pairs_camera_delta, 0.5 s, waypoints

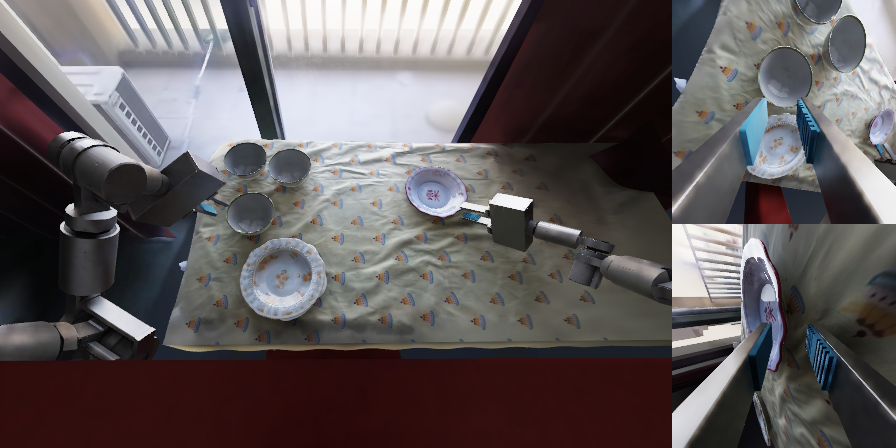R 382 -36 847, -60 -27 75, 38 73 57, 30. L -266 -40 649, 18 15 97, 80 -59 -6, 26. Base. Head 0 62. Camera 767, 1 -47 -88

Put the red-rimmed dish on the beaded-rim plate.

R: position x=-15 y=-5 z=+10 rotation rx=-0.4 ry=-1.0 rz=+0.2 grip=-30 | L: rotation rx=+0.0 ry=+0.0 rz=+0.0 grip=-1 | base forward=+0 left=+0 turn_left=+0.0 | head pan=+0.0 tilt=-0.2
